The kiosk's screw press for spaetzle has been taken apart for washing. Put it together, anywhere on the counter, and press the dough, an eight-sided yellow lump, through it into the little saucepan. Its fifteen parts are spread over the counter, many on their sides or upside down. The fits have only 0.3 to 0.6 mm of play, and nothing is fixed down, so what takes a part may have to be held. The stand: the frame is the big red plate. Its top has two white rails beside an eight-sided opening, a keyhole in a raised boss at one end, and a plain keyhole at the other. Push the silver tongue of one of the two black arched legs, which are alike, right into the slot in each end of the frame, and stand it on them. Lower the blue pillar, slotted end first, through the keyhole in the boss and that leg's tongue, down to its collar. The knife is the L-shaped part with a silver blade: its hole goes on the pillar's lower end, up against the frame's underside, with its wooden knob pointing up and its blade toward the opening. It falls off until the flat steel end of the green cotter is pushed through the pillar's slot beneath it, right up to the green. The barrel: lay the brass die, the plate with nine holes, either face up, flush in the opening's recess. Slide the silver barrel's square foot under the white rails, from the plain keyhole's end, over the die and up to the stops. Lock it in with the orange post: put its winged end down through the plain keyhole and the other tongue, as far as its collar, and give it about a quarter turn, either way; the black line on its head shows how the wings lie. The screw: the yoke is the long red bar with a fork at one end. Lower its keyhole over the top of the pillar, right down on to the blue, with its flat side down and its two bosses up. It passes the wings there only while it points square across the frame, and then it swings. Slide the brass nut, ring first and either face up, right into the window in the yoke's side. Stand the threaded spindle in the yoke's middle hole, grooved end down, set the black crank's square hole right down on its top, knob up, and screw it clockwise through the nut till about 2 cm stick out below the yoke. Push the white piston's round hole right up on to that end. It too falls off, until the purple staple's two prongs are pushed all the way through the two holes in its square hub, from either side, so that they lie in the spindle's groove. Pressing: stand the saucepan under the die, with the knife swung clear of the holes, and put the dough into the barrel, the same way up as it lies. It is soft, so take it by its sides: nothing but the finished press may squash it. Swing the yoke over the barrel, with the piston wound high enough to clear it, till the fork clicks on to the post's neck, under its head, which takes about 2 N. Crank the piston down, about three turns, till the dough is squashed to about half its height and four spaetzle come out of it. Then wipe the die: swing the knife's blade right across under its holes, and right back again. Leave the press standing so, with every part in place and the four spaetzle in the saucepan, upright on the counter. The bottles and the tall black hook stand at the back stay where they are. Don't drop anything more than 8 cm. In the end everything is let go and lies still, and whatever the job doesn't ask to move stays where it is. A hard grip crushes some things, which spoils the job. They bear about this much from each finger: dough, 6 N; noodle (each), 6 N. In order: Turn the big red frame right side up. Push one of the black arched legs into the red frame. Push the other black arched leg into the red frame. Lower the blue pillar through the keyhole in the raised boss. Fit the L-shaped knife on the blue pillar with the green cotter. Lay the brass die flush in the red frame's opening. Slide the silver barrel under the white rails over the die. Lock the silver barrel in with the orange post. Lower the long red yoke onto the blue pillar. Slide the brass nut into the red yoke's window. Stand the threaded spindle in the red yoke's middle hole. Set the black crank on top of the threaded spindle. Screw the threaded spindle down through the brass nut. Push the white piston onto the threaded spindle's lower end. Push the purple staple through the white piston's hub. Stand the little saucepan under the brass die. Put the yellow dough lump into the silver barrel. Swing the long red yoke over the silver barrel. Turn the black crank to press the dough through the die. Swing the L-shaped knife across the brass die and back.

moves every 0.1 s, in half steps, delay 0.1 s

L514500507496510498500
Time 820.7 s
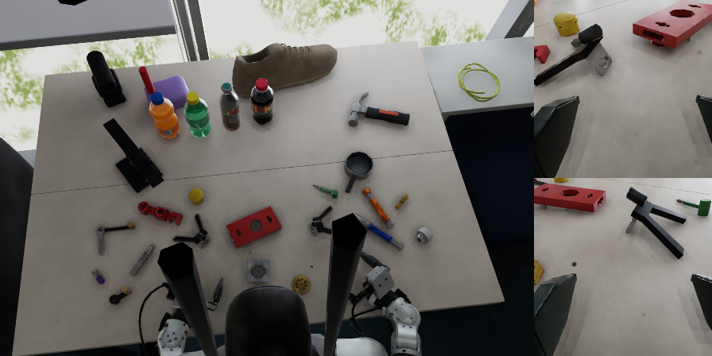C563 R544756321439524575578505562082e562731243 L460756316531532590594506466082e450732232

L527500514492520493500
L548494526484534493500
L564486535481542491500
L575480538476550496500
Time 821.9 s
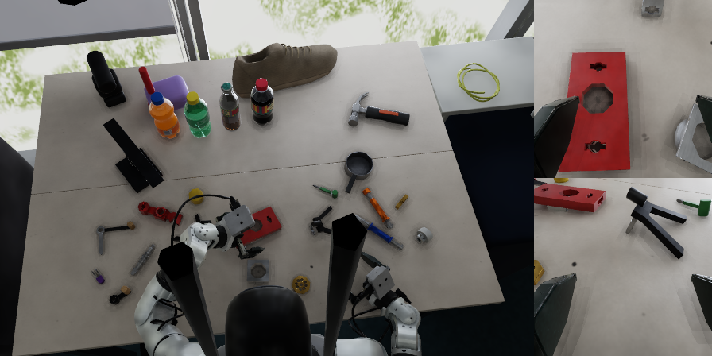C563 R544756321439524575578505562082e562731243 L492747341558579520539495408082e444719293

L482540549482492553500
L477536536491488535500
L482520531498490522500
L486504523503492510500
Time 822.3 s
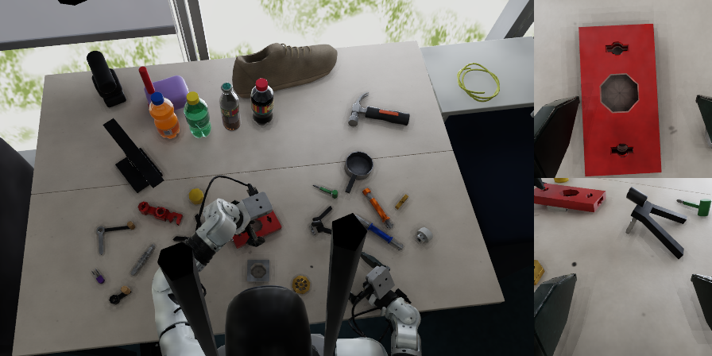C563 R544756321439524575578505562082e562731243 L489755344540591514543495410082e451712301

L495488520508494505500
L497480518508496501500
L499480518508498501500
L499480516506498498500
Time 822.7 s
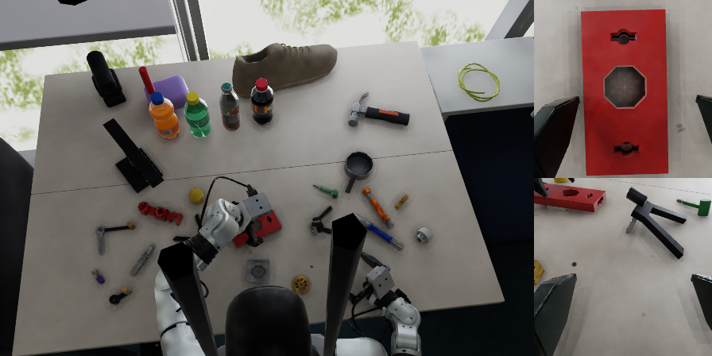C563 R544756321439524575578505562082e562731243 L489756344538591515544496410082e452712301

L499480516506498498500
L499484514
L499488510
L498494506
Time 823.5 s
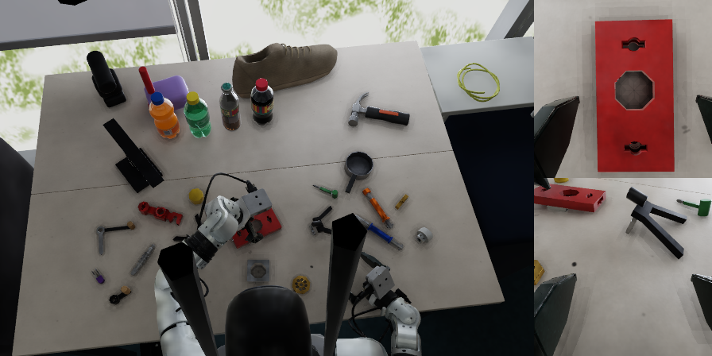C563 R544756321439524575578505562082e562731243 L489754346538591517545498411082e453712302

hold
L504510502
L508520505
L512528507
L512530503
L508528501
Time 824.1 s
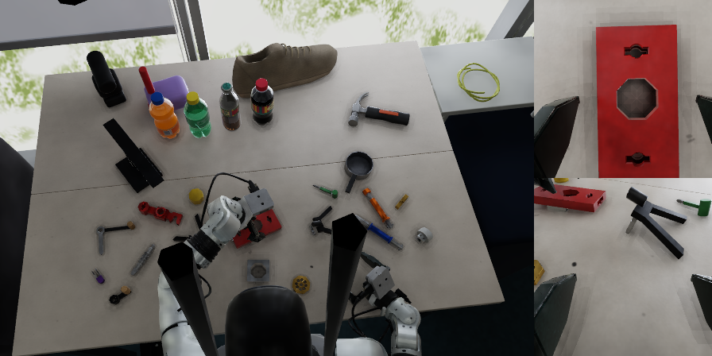C563 R544756321439524575578505562082e562731243 L491756347538591518545499410082e454712302

L506524500
L506524500
L508524499
L504520496
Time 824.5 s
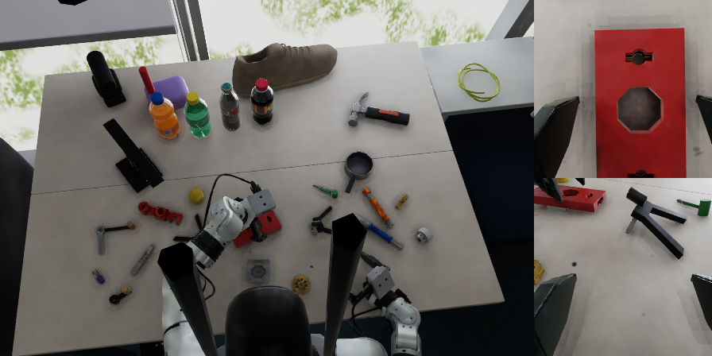C563 R544756321439524575578505562082e562731243 L492759348538590518545499411082e456713302

L504518496
L504518496
L504518496496500500460
L502514496496500500460
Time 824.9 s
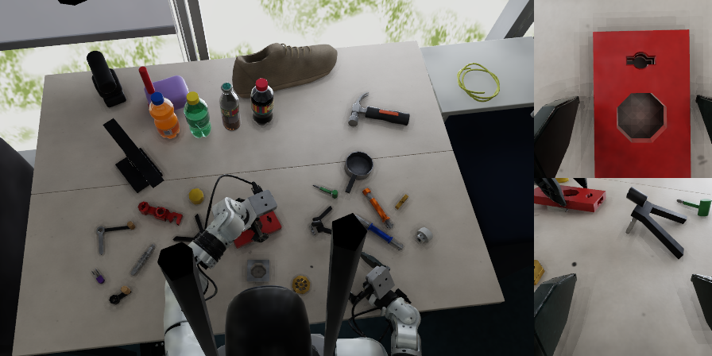C563 R544756321439524575578505562082e562731243 L492760349538590518545499411068e457714302

L502510494498500500460
L500510494498500502460
L500508494498500502460
L500510494498500500460
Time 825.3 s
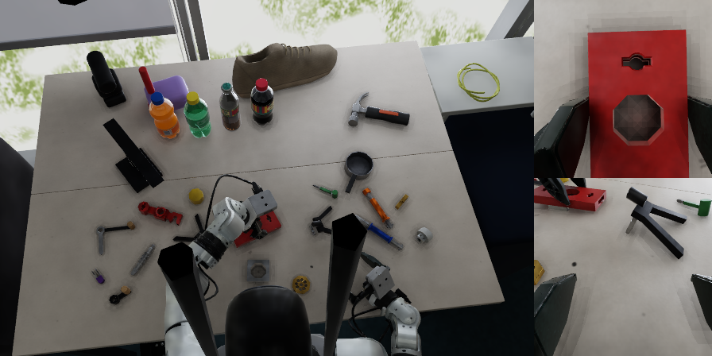C563 R544756321439524575578505562082e562731243 L492760349539590518545499411064e458714302

L500508494
L500508494
L500508494
L500508494
L500508494
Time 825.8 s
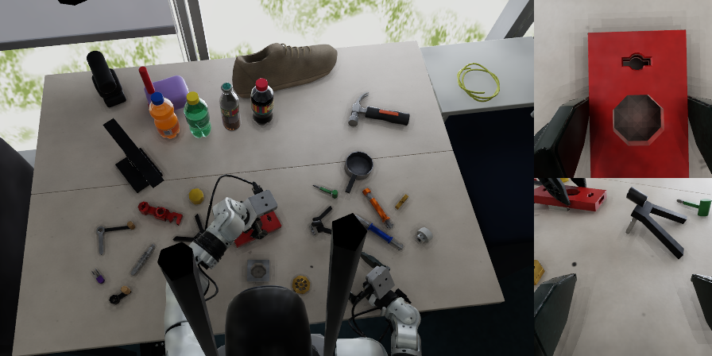C563 R544756321439524575578505562082e562731244 L492760349539590519545499411064e457714302

L500508494
L500508494
L500508494
L500508494
L500508494
L500508494
L500508494
L500508494
R485490507498494500500 L500496494
R469480516496488500500 L500486494
R440464526492474499487 L494482504500502494490
R419456532490466499487 L487476517507506486490
R391446530486458499475 L476468532516508477490
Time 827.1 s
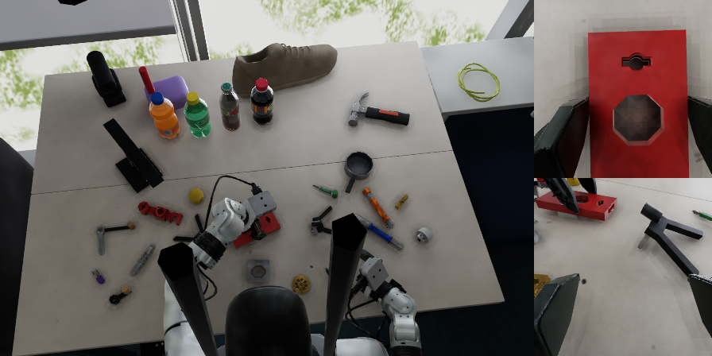C563 R533749327427527563567505574067e566731253 L490759350541589519544499410064e454714301

R372442527482452499481 L469464538520506471490
R360440516482464499473 L459452541535498462490
R361442508482478499482 L457440541547494455490
R372448501484490499489 L461422535564484449490
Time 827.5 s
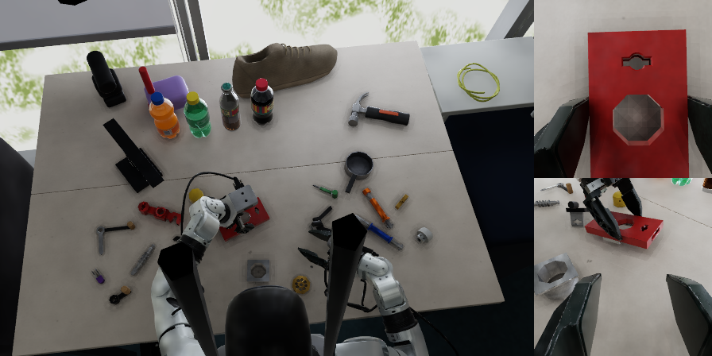C563 R512738331417531547552509585038e566731268 L482757354554578531547503412064e447717296

R384450501486494497500 L476408530572480445490
R408464501488496497500 L484398521578476444490
R426476503488496495500 L485392515581474442490
R447492506492496495500 L489386507579474440490
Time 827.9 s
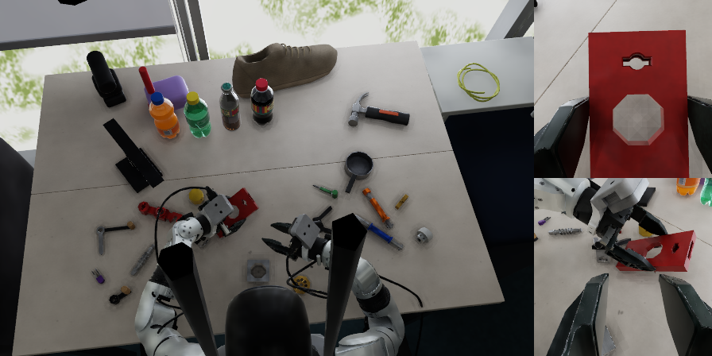C563 R493729332416533542548514586036e557733284 L478747356565535567565520426064e442728281

R459498507494494496500 L492384499577476437490
R479504507 L491386487565478431490
R490500505 L488392479556482424490
R496498504 L484408473528488418490
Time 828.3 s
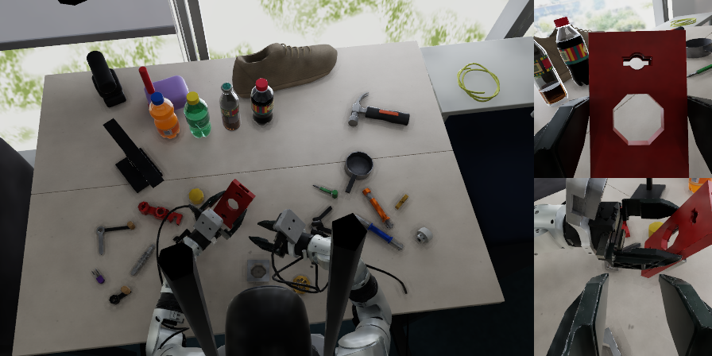C563 R489729333415536539547515587036e553732288 L478734354561490579579515441064e446736272

R498496504 L484420469508496414490
R498494504 L484440467486498417490
R496494504 L490452467472498418490
R498496502 L492474467462492423490
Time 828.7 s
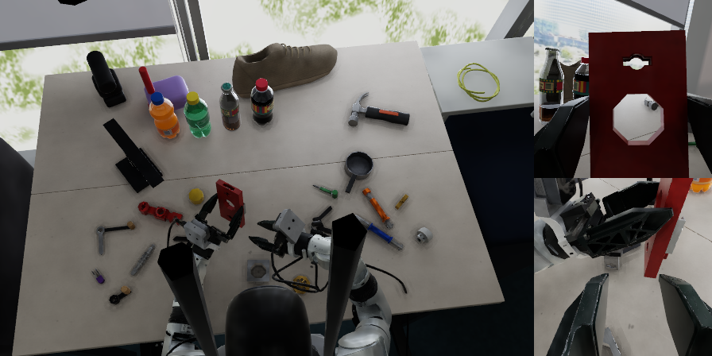C563 R489729333415536539547515587036e553732288 L475726349541469586579465450064e453740264

L496488468457486427490
L494502469463478435490
L492508471470472446490
L493506479481476460490
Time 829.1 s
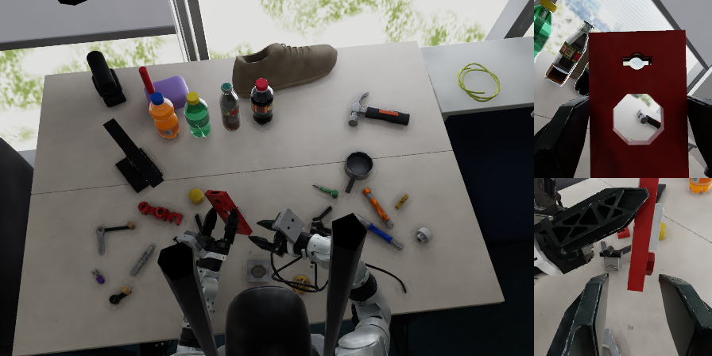C563 R489729333415536539547515587036e553732288 L473728345518479596567431473064e458742257

L495500486490482473490
L501492492499492486490
L507490492503498492490
L511488493
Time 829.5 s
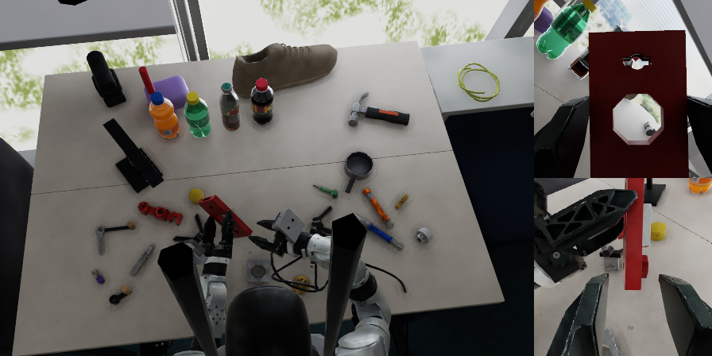C563 R489729333415536539547515587036e553732288 L471729344507484598562423483064e463742253

L511488493
L510488495504504498490
L510488495504504498490
L508492497
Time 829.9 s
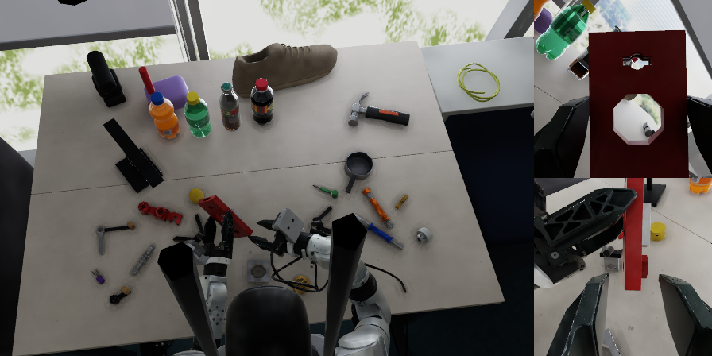C563 R489729333415536539547515587036e553732288 L471729343507483598561423482064e463742253

L506494496
L502496498
hold
hold
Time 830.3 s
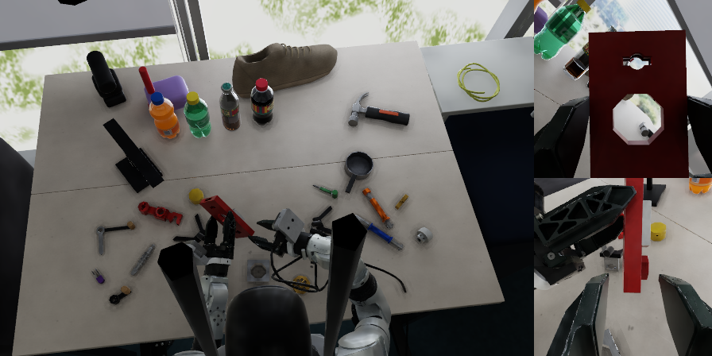C563 R489729333415536539547515587036e553732288 L472728343508482598561423481064e464742253

hold
hold
R490506505498502502500
R479510508
R481510509496502502500
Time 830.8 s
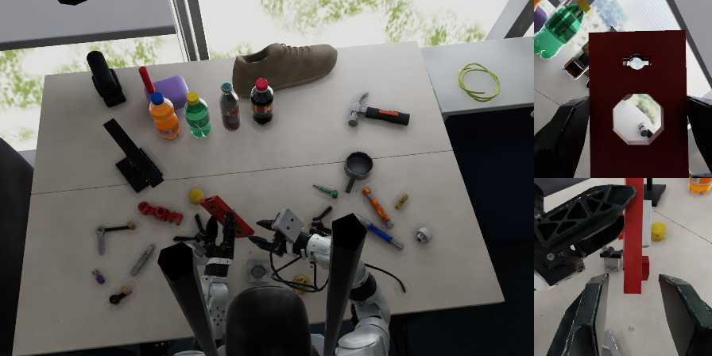C563 R487729333415535539546516587036e552732289 L472728343508482598561423481064e464742253

R485510511
R487510509
R485510509
R487508509
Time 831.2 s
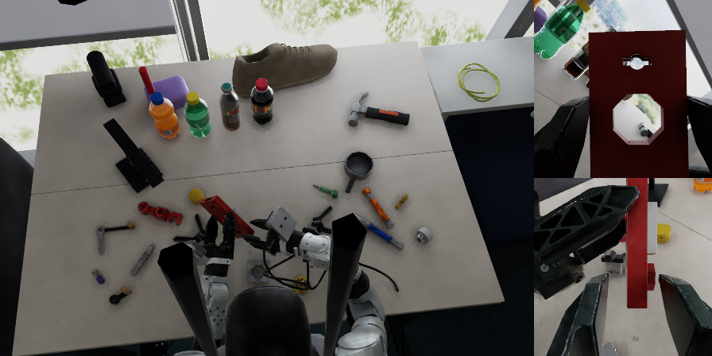C563 R485731334415536539547517587036e549733289 L472728343508482598561423481064e464742253

R485506509
R485506509
R489506507
R496504504500502500465
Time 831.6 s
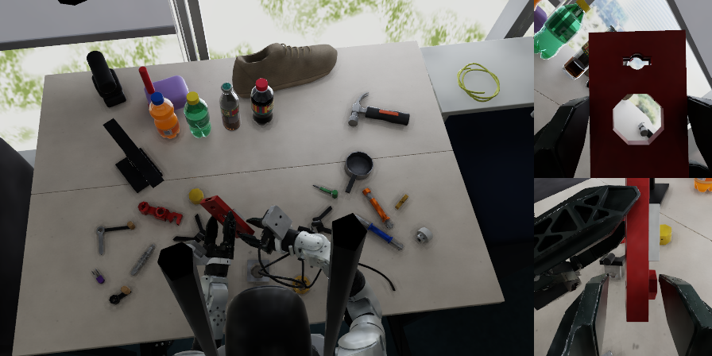C563 R482732336415536539547517587036e548733290 L472728343508482598561423481064e464742253

R500502502500502500465
R500500502500502500479
R500500500500500500487
R500500500500500500487
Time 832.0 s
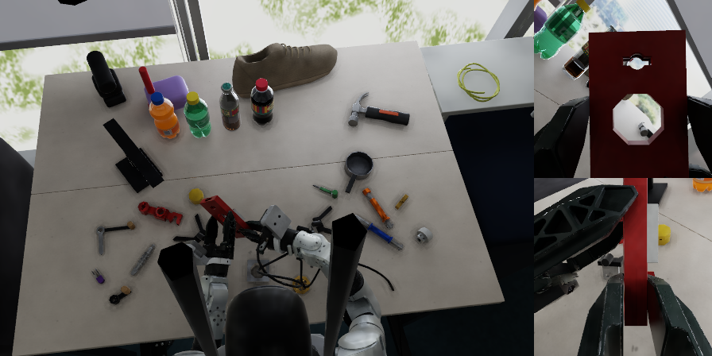C563 R482732336416536540548517586014e548733290 L472728343508482598561423481064e463742253

R500500500500500500487
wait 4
L500500500500500500514
L500500500500500500512
L500500500500500500510
hold
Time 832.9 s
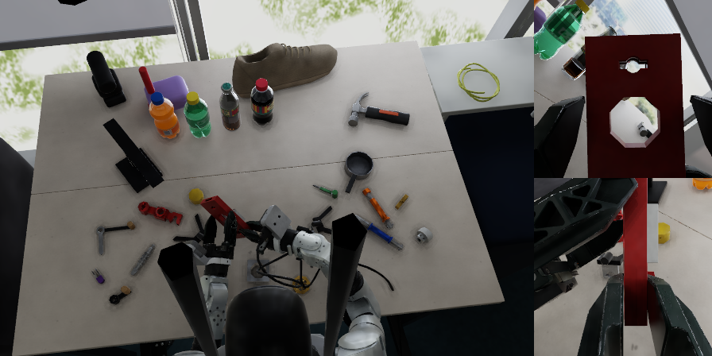C563 R482732336416537540548517586014e548733290 L472728343508482598561423480074e463742253

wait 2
L499500488
L500498478
L500496478
L501494482
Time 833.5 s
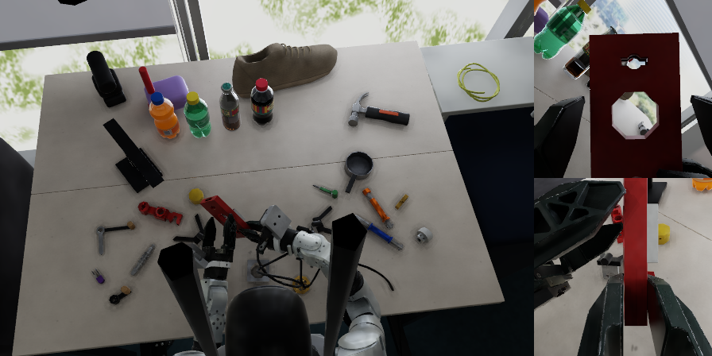C563 R482732336416536540548517586014e548733290 L472727340508482598560423481074e463742251

L499496484
L499498482
L499498482
L501498482
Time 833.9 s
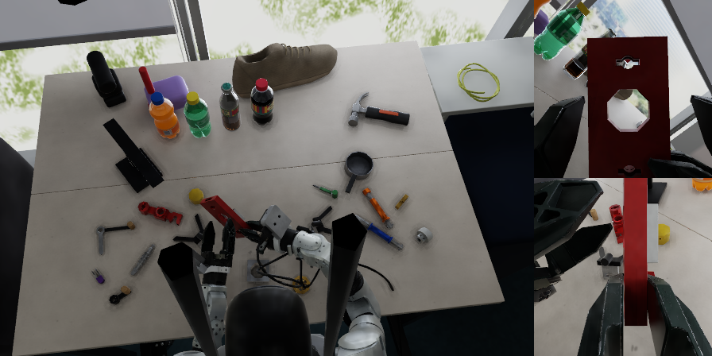C563 R482732336416536540548517586014e548733290 L471726337508481598560423481074e463741248

L501498482
L501500488
L502500494
hold
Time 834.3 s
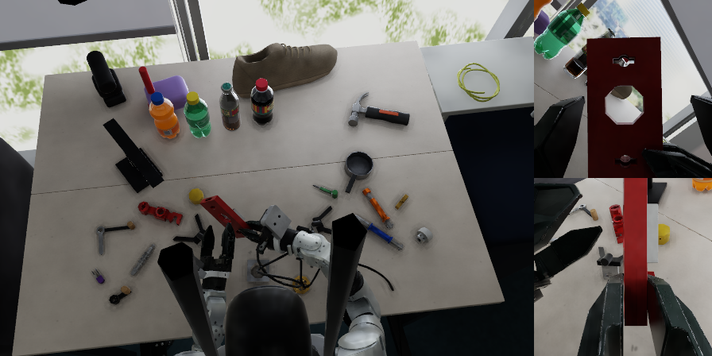C563 R482732336416536540548517586014e548733290 L471726335508481598560423481074e463741246

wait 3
R506506504521498492490
R511510509542496481490
R521520514566494469490
R525522518579494464490
